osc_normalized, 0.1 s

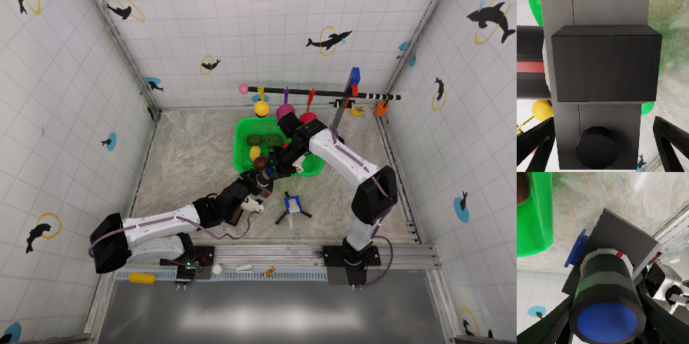R 245 -7 199, -18 61 -77, -96 -29 0, 46. L 241 76 169, 85 -30 -43, -19 59 -78, 78. Camera -177 1 945, 50 4 -87, 1 -100 -4

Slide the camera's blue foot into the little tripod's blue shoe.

[0.002, -0.004, -0.012, -0.009, 0.002, -0.002, 1.00, 0.000, 0.000, 0.000, 0.000, 0.000, 0.000, -0.62]
